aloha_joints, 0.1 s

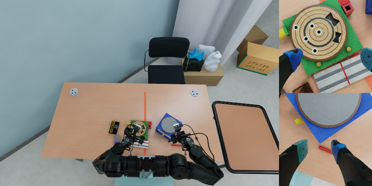R joints -20 65 -7 117 57 -8 -45, 237 -223 167, 47 17 -86, 34 -94 -1, 33. L joints -8 -33 48 101 -30 17 40, 271 52 99, 55 -32 -77, -50 -86 1, 88. Camera -84 30 1320, 51 1 -86, 1 -100 0
[-0.133, -0.574, 0.844, 1.758, -0.516, 0.298, 0.700, 0.95, -0.355, 1.132, -0.118, 2.049, 0.998, -0.140, -0.779, 0.36]

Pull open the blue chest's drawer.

[-0.133, -0.574, 0.844, 1.759, -0.517, 0.299, 0.700, 0.95, -0.059, 0.871, -0.400, 2.064, 0.795, -0.545, -1.025, 0.35]
